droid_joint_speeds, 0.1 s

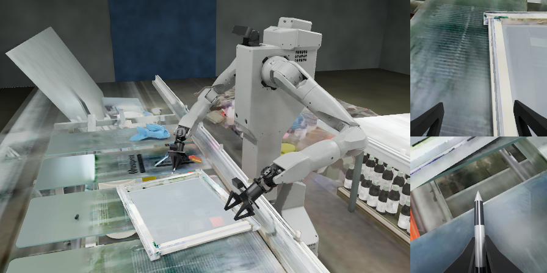R joints -21 -51 58 102 -37 -27 12, 489 -105 14, 38 60 -70, 84 -54 -1, 10. L joints -39 48 26 -104 53 25 1, 459 598 127, 82 6 -57, 8 -100 0, 71. Camera 977 1693 880, -33 -88 -34, -94 35 0

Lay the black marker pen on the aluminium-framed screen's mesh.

[0.00, -0.02, -0.01, 0.04, -0.01, -0.02, -0.02, 1.00, 0.00, 0.00, 0.00, 0.00, 0.00, 0.00, 0.00, 0.20]
